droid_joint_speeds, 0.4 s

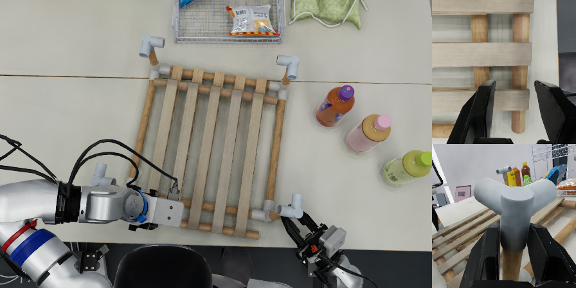R joints 33 -35 -9 -7 57 -22 64, 162 -200 114, 77 64 8, 64 -74 -21, 21. L joints -97 66 -95 -47 -67 54 -14, 160 73 60, -3 -26 -97, -99 17 -2, 36. Camera 75 -54 947, 26 0 -96, 1 -100 0

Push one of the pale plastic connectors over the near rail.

[0.00, 0.00, 0.00, 0.00, 0.00, 0.00, 0.00, 0.81, 0.00, 0.00, 0.00, 0.00, -0.01, 0.00, 0.01, 0.56]
